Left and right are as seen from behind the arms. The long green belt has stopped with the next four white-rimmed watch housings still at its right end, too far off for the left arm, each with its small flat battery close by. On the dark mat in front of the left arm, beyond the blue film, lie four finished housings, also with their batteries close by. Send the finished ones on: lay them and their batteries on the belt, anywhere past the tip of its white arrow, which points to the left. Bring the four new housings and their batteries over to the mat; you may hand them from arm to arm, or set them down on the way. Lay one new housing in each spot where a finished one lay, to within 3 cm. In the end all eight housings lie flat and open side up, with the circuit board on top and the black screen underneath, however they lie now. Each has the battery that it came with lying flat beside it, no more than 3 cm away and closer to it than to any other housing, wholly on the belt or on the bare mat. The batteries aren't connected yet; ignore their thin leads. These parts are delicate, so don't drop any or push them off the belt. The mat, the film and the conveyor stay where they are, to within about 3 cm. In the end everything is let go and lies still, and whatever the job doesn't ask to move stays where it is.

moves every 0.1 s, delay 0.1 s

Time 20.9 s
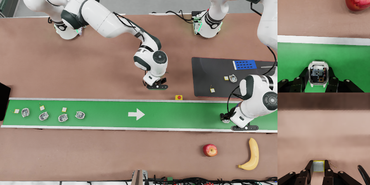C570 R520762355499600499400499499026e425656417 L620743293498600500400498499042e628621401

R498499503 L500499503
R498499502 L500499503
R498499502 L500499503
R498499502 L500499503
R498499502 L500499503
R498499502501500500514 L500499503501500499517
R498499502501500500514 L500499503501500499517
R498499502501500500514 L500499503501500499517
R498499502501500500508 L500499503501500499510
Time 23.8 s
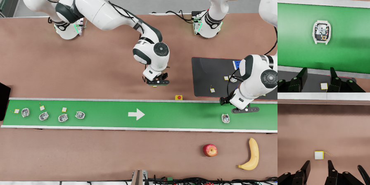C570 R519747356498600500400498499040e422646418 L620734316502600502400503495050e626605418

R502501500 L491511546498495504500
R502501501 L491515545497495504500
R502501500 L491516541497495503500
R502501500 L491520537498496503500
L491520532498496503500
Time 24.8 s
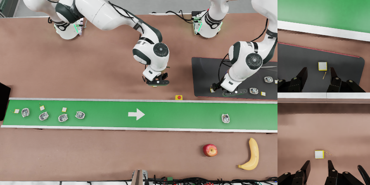C570 R520747356499600501400499500040e422646418 L619747341502600502401502488050e625600427

L494506507498498503500
L494506506498498503500
L494506505498497503500
L494507504498497502500
L494508504498497502500
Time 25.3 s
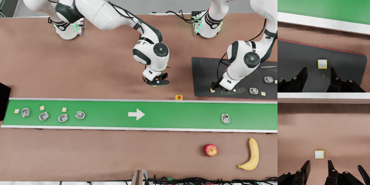C570 R520747356499600501400499499040e422646418 L619749344501600502401501488050e625600427

L494507502498498502500
L494505500498498502500
R501500498 L495504499498499502500
R501500498 L495503498498499502500
R501500499 L495503497498499502500
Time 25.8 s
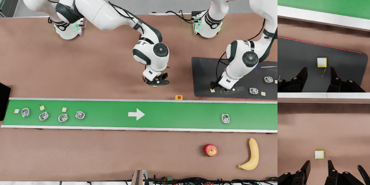C570 R520747356499600501400499499040e422647418 L618751345501600502401501487050e625600427

L495502497498499502500
L496502498498499502500
L496502499
L497502500
L498501500
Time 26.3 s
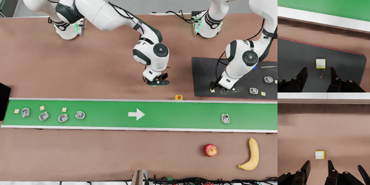C570 R520747356499600500400499499040e422647418 L618751345500600500401500485050e625600427

hold
hold
hold
L499508499
L499515499
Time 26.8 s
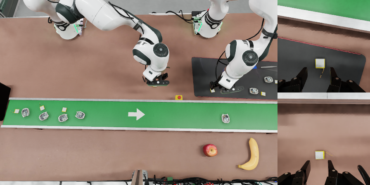C570 R520747356499600500400499499040e422647418 L617751345499600500401499485050e625600427

L499521499
L500523500
L500522499
L501519499
L502515498
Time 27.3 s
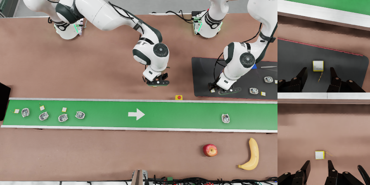C570 R520747356499600500400499499040e422647418 L616757345498600500401498485050e626602423

L503513497
L504511496
L504510496
L504510496
L505508495
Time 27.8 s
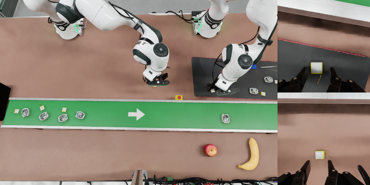C570 R520747356499600500400499499040e422647418 L616761346498600500401498485050e626604420

L505506495
L505505495
L505504494
L505503494
L505503495
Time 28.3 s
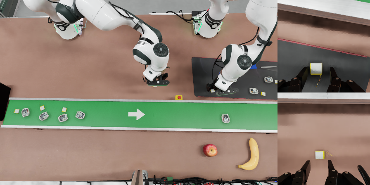C570 R520747356499600500400499499040e422647418 L616762346498600500401498486050e626604419

L504502496
L502502497
hold
hold
hold
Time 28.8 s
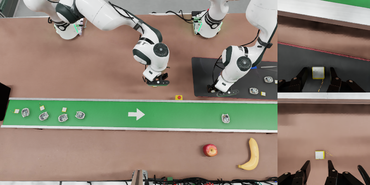C570 R520747356499600500400499499040e422647418 L617763344499600499401499486050e626605418

L500499502
L500499502
L500499502
L500499502
L500499502
L500499502
L500499502
L500499502500499500460
L500499502500499500460
L500499502500500500460
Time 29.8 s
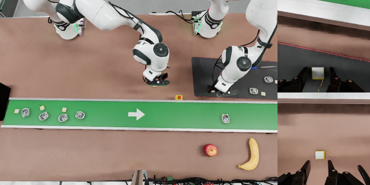C570 R520747356499600500400499499040e422647418 L617763344499600499401499486039e626605418

L501497503501500500470
L502498503501500500476
L502498503501500500476
L502498503501500500476
L502498503
L502498503
L502498503
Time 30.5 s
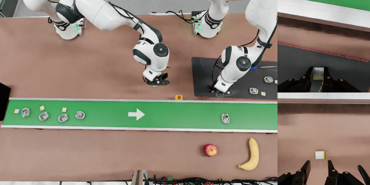C570 R520747356499600500400499499040e422647418 L616762344499600499401499485025e626605418

L502498503
L502491502
L501484501
L501471498
L500460495498501501490
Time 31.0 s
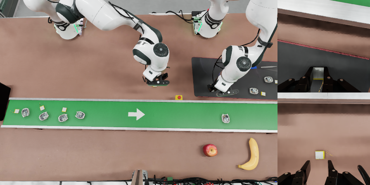C570 R520747356499600500400499499040e422647418 L617761345500600501401500485024e625604420

L500449487498503501490
L499443481498504502490
L497443471498505503490
L496446464498505503490
L496458457499505503490
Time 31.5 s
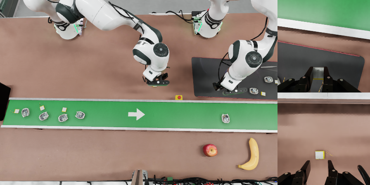C570 R520747356499600500400499499040e422647418 L619744340502600501401502488024e625599429

L495469452499504503490
L494481457499504504490
L494491453500504504490
L494499449500504504490
L494505451500504504490
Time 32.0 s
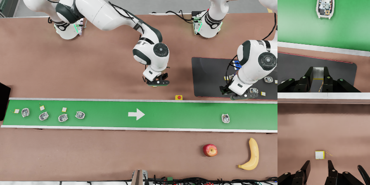C570 R520747356499600500400499499040e422647418 L621730328503600500400503492024e625599429

L494513449500504504490
L495518451500505504490
L495519455500505503490
L495523464500504503490
L495525473500504503490
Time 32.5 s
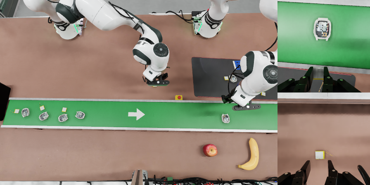C570 R520747356499600500400499499040e422647418 L621732315501600500400501495024e626604420

L496525481500504502490
L496521484499503502490
L496517483498503502490
L497515481498503502490
L497514479498503502490
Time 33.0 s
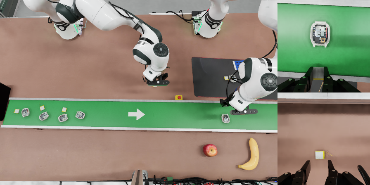C570 R520747356499600500400499499040e422647418 L620738313500600502400500497024e627608414

L497514479497502502490
L497514479497502501490
L497514479497502501490
L497512480498502501490
L497510482498502501490
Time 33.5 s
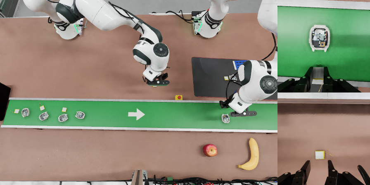C570 R520747356499600500400499499040e422647418 L620740311500600502400500497024e627609412

L497509483498502501490
L497508485498502501490
L497508487498502501490
L497508487498502501490
L497508488498502501490
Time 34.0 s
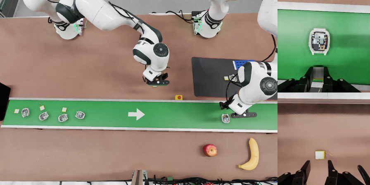C570 R520747356499600500400499499040e422647418 L620740309500600502400500497024e627611411

L497507491
L498504494
L498501498
L498498500
L499497501
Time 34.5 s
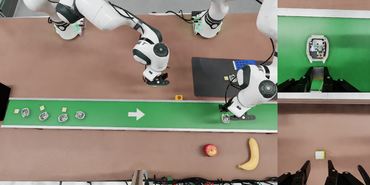C570 R520747356499600500400499499040e422647418 L620743306499600500400499499024e627613408

L500497502
L501497502
L501498503
L501498503
L501498503
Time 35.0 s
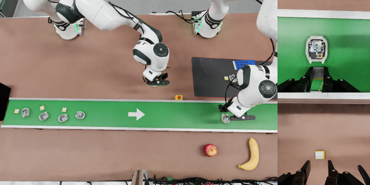C570 R520747356499600500400499499040e422647418 L619743306499600500400499499024e627613408

L500498503
L500498503
L500498503
L500498503500500500514
L500498503500500500514
L500499503500500500514
L500500504500500500506
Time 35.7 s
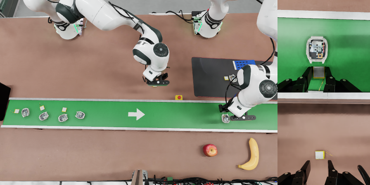C570 R520747356499600500400499499040e422647418 L619742305499600500400499499035e627613409

L500500503
L500500502
hold
hold
hold
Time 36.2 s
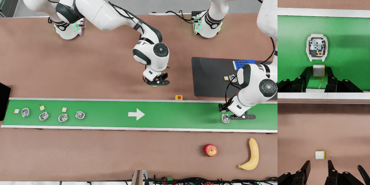C570 R520747356499600500400499499040e422646418 L619742306499600500400499499038e627612410

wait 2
R500492500 L500494499
R500485500 L500487500
R496474498500497500500 L495477502
R492466498500494501500 L490468506
R477469493501489501526 L478472514502500500511
R464475488501486502526 L468478520502499500511
R460484488502486502525 L466487521502499500510
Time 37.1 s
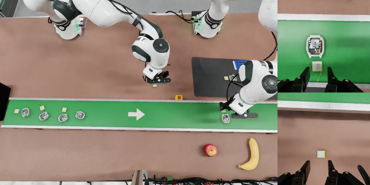C570 R519737353500600498400500494047e420642418 L617734306499600498400499500044e626609413

R454492489502486502512 L463494523
R453495490502485501500 L462498523
R457498492502486500500 L465500521502497500500
R457498491502485500500 L464500520501497500500
R456498490501485500500 L463500520
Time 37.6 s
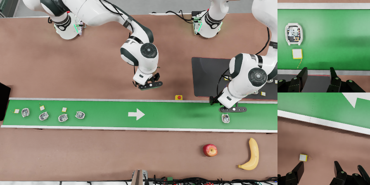C570 R504734345498600499402498480065e412633416 L603732314499600500400499501049e623605418

R460498491501485499500 L465500518
R459498490501485499500 L463500518
R458498490501484499500 L463499519
R461498490500485499500 L465499517
R460498489500485499500 L464499518
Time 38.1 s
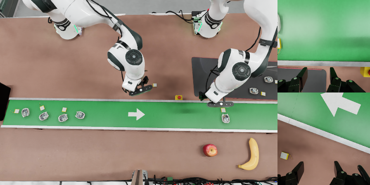C570 R488733338498600500407498464065e404627414 L590733321499600500400499501049e620604420

R459498489500484499500 L463499518
R461499490500485499500 L466499516
R460498489500485499500 L464499517
R459498488500484499500 L464499517
R463498489500485499500 L466499516
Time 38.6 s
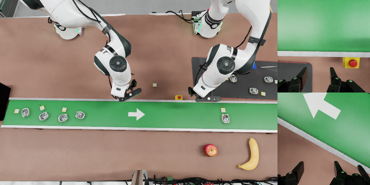C570 R473733331498600500414499450065e397622413 L577733328498600501400498501049e616603423

R462498488500485499500 L465499516
R461498488500484499500 L464499516
R464499489500485499500 L466499515
R462498488500484499500 L465500516
R461498487500484499500 L464500516
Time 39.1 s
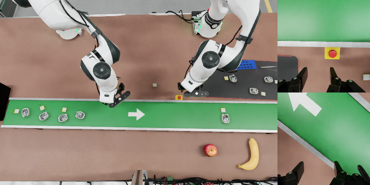C570 R457732324498600500423499437065e390619411 L563734335498600501400498501049e613602424

R464498488499485499500 L466500515
R463498487499485499500 L465502515
R462498487499484499500 L463504515
R465498488499485499500 L465505514
R463498486499484500500 L464509514
